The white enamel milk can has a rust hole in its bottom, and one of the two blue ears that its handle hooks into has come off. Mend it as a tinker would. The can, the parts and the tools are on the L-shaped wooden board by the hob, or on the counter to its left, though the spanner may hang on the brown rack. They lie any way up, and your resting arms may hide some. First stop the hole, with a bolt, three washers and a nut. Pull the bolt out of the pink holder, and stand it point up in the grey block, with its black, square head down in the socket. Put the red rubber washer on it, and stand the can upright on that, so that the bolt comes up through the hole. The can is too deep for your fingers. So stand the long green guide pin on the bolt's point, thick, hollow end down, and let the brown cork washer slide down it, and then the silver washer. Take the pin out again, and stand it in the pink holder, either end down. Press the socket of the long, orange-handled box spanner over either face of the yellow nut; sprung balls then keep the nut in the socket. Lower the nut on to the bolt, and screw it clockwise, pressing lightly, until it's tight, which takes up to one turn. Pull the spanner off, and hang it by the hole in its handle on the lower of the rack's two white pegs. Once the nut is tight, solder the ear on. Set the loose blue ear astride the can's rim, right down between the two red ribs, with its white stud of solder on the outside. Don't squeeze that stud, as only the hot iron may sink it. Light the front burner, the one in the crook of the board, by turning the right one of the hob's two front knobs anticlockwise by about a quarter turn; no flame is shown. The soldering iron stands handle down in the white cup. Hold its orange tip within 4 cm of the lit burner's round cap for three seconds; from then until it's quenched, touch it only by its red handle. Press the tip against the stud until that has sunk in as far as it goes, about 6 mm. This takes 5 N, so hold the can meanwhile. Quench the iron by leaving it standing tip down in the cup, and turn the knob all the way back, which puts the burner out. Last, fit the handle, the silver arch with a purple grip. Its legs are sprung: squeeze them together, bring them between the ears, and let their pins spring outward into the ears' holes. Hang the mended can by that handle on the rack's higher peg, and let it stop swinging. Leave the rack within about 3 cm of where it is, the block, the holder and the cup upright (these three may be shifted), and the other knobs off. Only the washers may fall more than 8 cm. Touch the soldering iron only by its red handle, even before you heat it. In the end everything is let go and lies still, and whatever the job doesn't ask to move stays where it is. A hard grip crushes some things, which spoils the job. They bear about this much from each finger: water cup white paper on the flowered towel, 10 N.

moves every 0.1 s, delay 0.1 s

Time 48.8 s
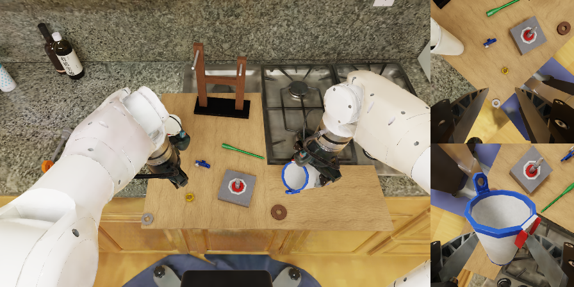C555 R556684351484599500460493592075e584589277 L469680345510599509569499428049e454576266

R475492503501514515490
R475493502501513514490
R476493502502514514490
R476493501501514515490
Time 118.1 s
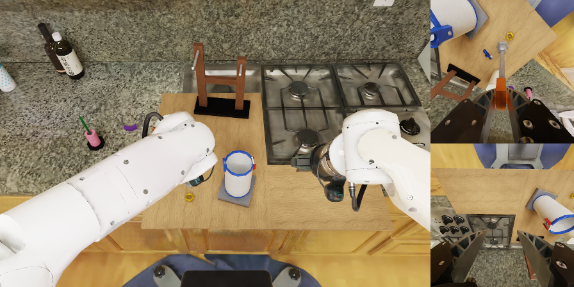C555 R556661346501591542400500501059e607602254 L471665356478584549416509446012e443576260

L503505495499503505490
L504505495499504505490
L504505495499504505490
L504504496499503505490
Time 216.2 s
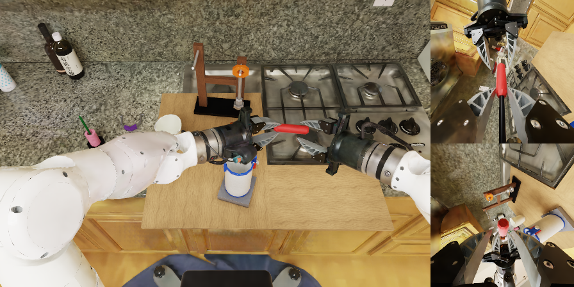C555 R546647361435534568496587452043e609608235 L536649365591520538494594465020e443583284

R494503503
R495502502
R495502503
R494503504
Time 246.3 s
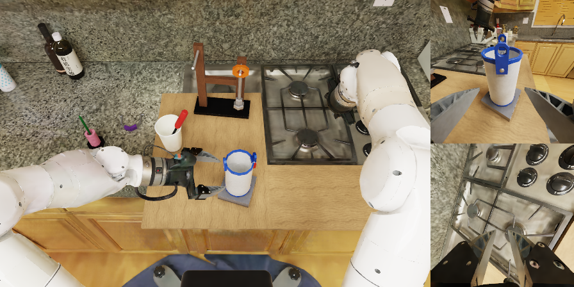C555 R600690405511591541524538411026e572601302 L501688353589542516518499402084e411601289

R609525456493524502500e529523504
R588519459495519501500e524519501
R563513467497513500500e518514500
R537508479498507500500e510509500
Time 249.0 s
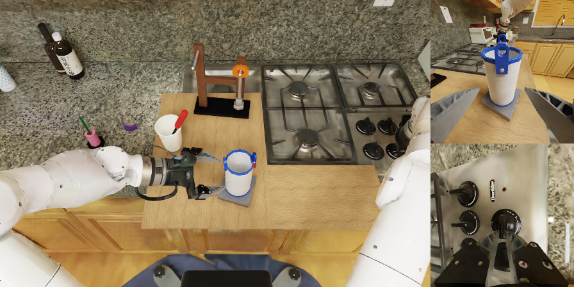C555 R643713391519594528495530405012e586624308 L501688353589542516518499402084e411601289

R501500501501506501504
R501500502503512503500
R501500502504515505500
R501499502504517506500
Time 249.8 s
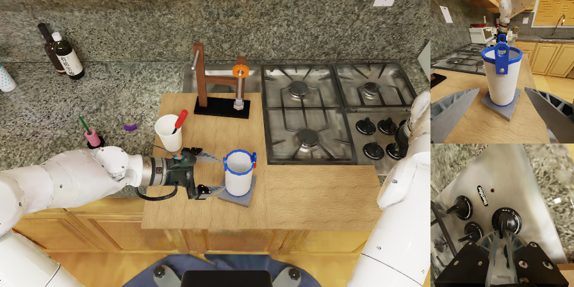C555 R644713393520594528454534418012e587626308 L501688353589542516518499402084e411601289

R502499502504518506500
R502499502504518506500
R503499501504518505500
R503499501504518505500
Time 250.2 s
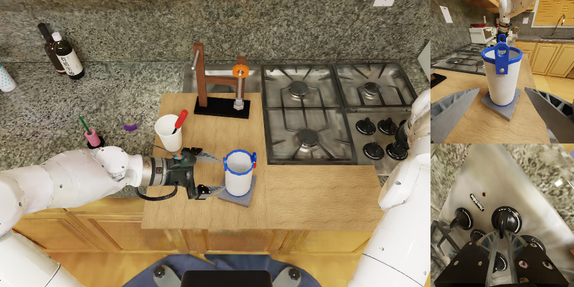C555 R644713394520594528431534436012e588627307 L501688353589542516518499402084e411601289

R503499501504518506500
R503499501504518506500
R504499500503518505500
R504499500503518505500
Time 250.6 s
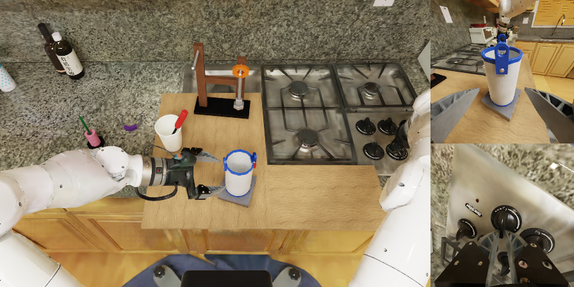C555 R645713394520594528414530458012e589627307 L501688353589542516518499402084e411601289

R504500500504518505500
R504500500504518505500
R504500500504518506500
R504499499504518506500
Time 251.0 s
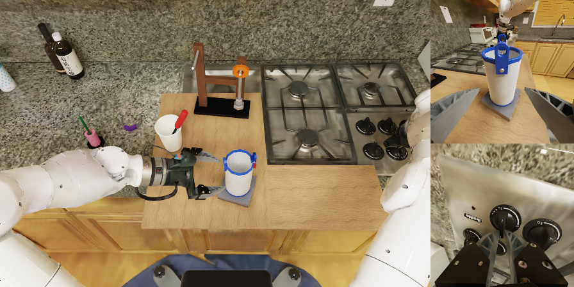C555 R646713394520594528404525484011e590628307 L501688353589542516518499402084e411601289

R504500499504518505500
R504500499503518505500
R504500499503517505500
R504500499503516505500
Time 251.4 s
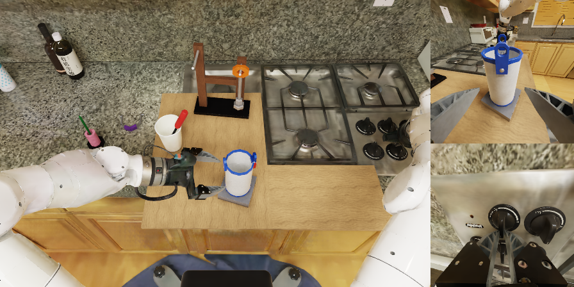C555 R647713394519594528402517511011e591629306 L501688353589542516518499402084e411601289

R503500499502509503500
R504500499
R503500499
R503500499
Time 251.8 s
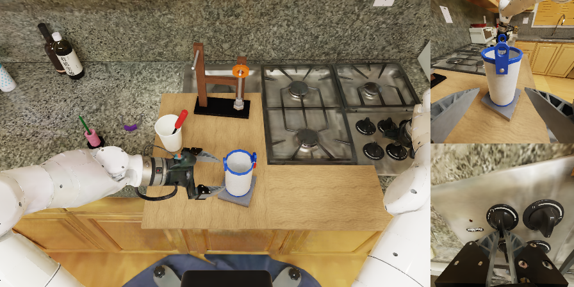C555 R647713394519594528403514519012e592630306 L501688353589542516518499402084e411601288

R503500499
R503500499
R503500499
R503500499
R503500499
R503500499
R503500499
R503500499
R503500499
R503500499500500499514 L488504496499494501500
R503500499500500499514 L476507492498489502500
R499491496500500499509 L468509491497485502500
R494481495 L465509495497483502500
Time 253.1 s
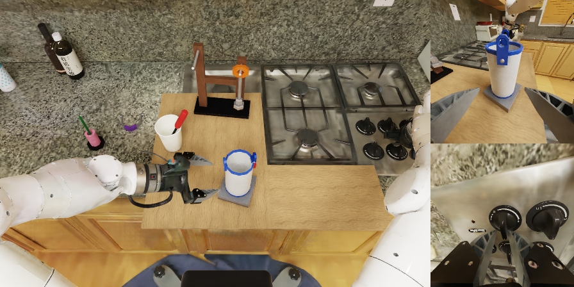C555 R648713393520594527403516519024e592628305 L493690352585544527531498405084e409599282

R494482498 L477507496498489501500
R495481497 L477506502499489501500
R494478493e494479496 L470508508498486501500
R495481497e492483498 L477506506498489501500
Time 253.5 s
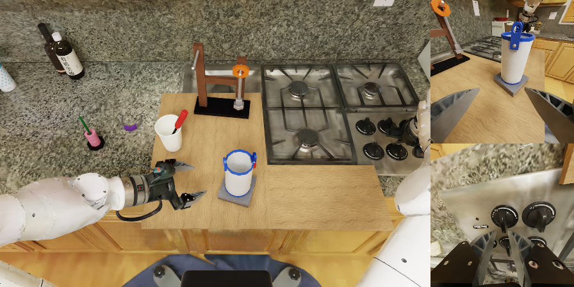C555 R647705390520594527403515520024e592622303 L481693353578547542549496413084e406597275

R493489503 L477507508498489501500
R493497504 L471508511498485502500
R496499502 L476507509498488502500
R497499502 L478507509498490501500
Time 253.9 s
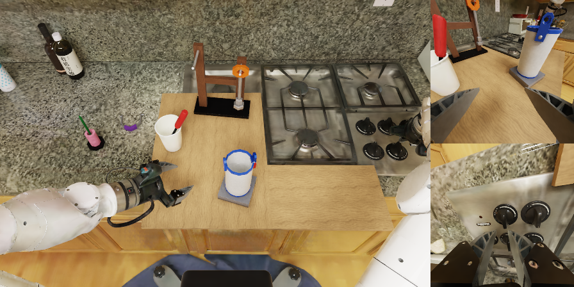C555 R646703390520594528403515519024e591618302 L472696356569549553563495422084e406596272

R497499502 L472508515498487502500
R497499502e493499505 L476507513498488502500
R498500501e492499505 L478506514498489501500
R497500501 L473508518498487501500
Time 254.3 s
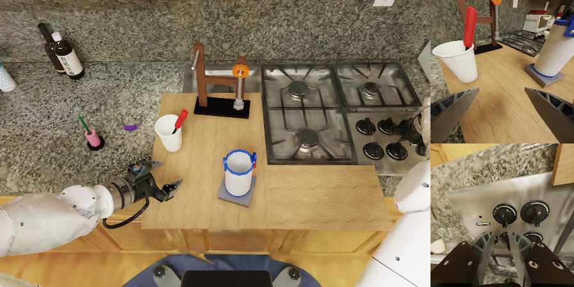C555 R646702391520594528403515519024e590618303 L462698362558552562575495434084e406596271

R498500500 L475508517499488502500
L476508518498489502500
L475508521498488501500
L476506522499488501500
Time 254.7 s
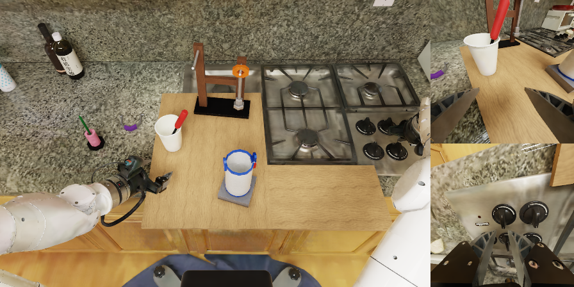C555 R646703391520594528403515519024e589618303 L451701371545555571586495449084e406597273

Re494501505 L478507522498489501500
Re494501505 L477506525498488502500
L477506527499488502500
L479506527499489501500
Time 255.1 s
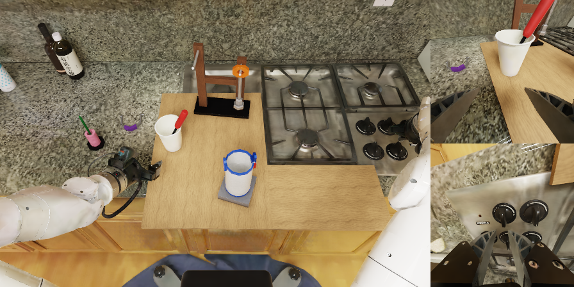C555 R645702391520594528403515518024e588617304 L442704380530558576594496465084e406599278

R501502499 L478507528498489501500
L477506529498489501500
L488503517500494501500
L489503518500494501500
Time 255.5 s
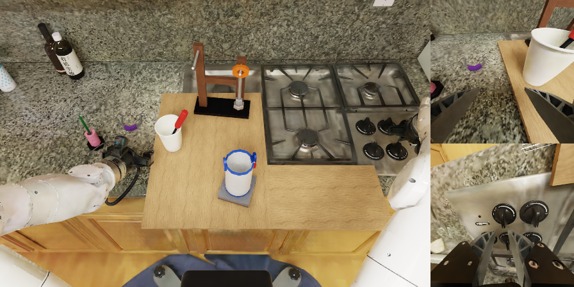C555 R646702391520594528403515519024e587617304 L433707390519559578598497479084e406602284

Re494502505 L483506525499491501500
Re494502505 L479505531499489502500
L489503518499494501500
L492502520499495501500
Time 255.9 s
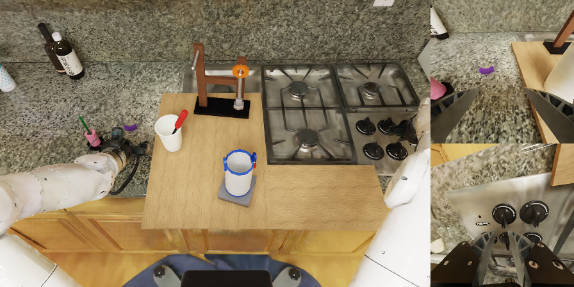C555 R645702391520594528403515518024e586617305 L427708399508561579600498491084e408605290

L487504525499493501500
L487503528500493501500
L490504521499495501500
L492502517499496501500
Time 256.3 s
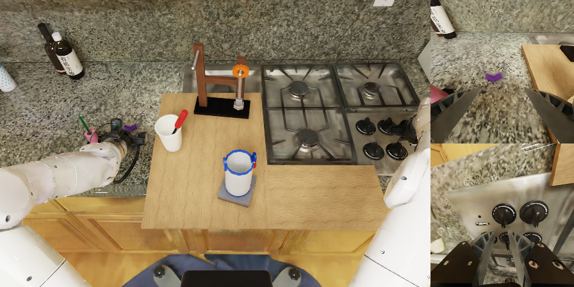C555 R645702391520594528403515519024e586617305 L422710408500562578600499500084e411608295

L493501515500496500500
Re495503505 L495501513
Re494503505 L496502511500498501500
L497501509
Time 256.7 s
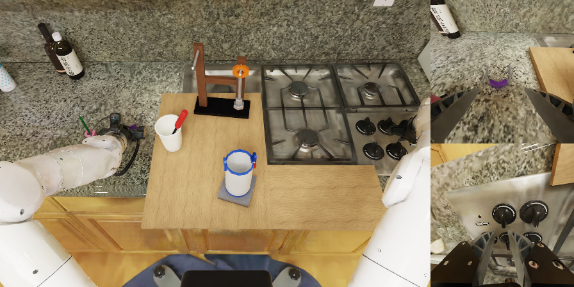C555 R646702391520594528403515519024e585618306 L419711413496562578600500505084e413610299

L498501507499498500500
L497501507
L498500508500499500500
L498501507500498500500
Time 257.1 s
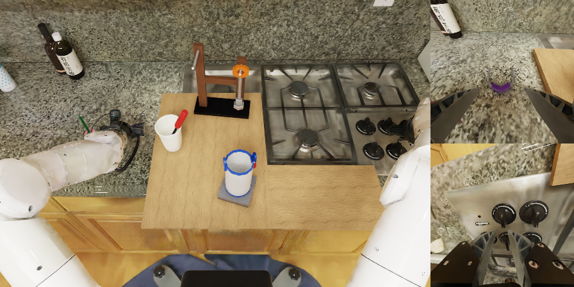C555 R645702391520594528403515519024e585618306 L417711416495563577600500507084e414611301

L499501505
L501500503
hold
hold
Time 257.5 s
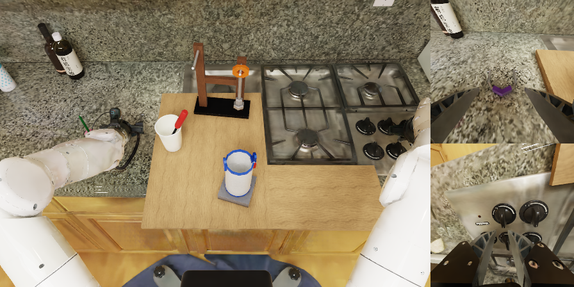C555 R645702391520594528403515519024e584618306 L417711417494563577600500509084e415613303

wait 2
L499508510
L497514518
L498512514
L499509512
L499509513
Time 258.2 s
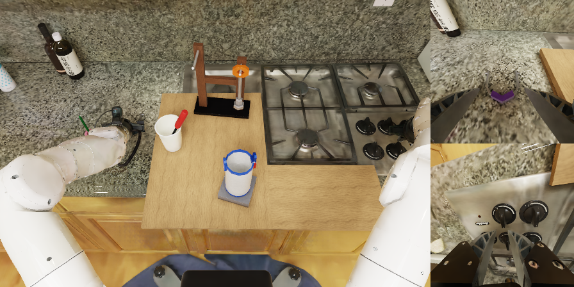C555 R645702391520594528403515519024e584618306 L416716423493563577600500509084e417617306

L499508509
L499506507
L500505508
L500505507
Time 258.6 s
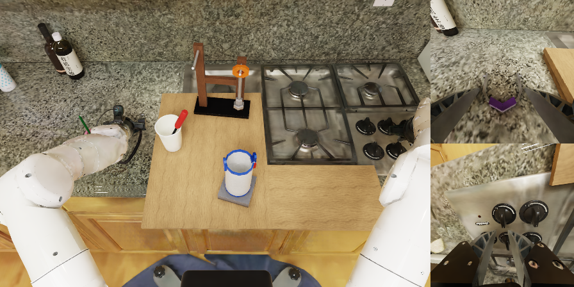C555 R645702391520594528403515519024e584618306 L416719427493563577600500509084e418621309

L500503504
L500503504
L500504505
L501505506
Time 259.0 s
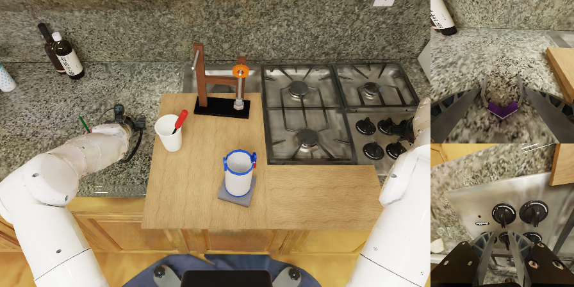C555 R645702391520594528403515519024e584618306 L416720428493563577600500509084e419623311

L500505506
L500503503500500500460
L500501500500500500460
L500501499500500500460
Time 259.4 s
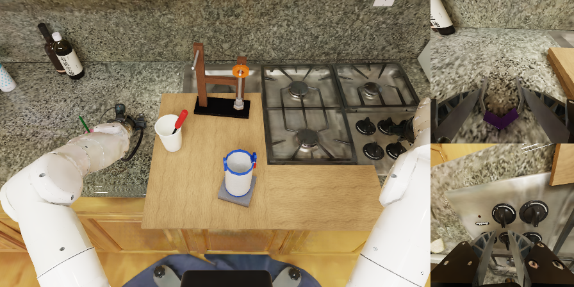C555 R645702391520594528403515519024e584618306 L416721430493563577600500509064e420625312

L500501499500500500460
L500501499500500500460
L500501499500500500460
hold
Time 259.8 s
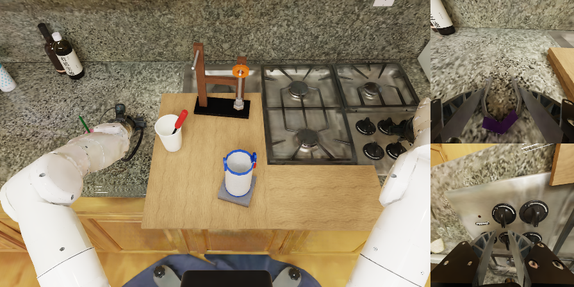C555 R645702391520594528403515519024e584618306 L416721430493563578600500509063e419624311

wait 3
L500484500
L500467500
L505449495501504504490
L509444486500508507490
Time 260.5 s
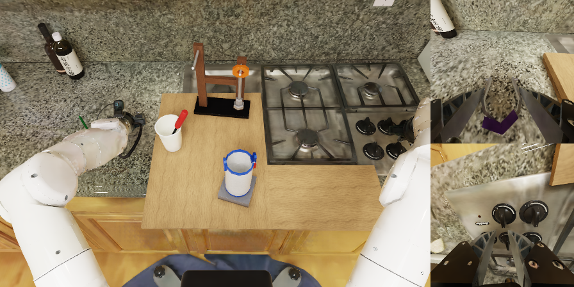C555 R645702391520594528403515519024e584618306 L417711428494564577600502506063e419617307

L513444480499510508490
L513443479500511508490
L515444476500512508490
L515445475500512509490
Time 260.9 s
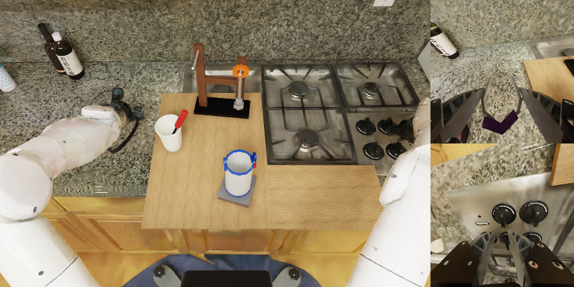C555 R645702391520594528403515519024e584618306 L423690419499565576599513490063e419601295

L517446475500513510490
L519446474500514511490
L518447473500515511490
L519448472499515512490
